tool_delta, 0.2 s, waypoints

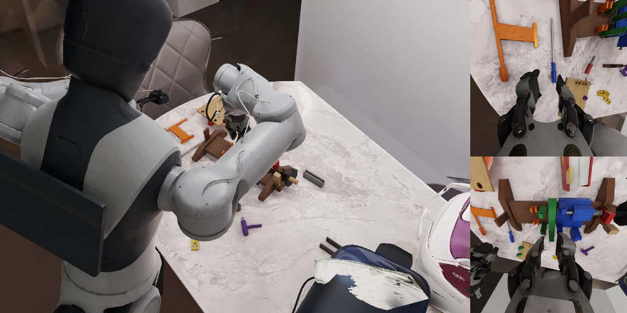R 9 1260 1284, 3 99 12, 78 5 -62, 24. L -230 1319 1345, 56 82 14, 65 -32 -69, 29. Camera 1398, 0 72 69, 100 0 0

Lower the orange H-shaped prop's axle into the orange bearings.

R503502498498502499501 L506440495525479510501
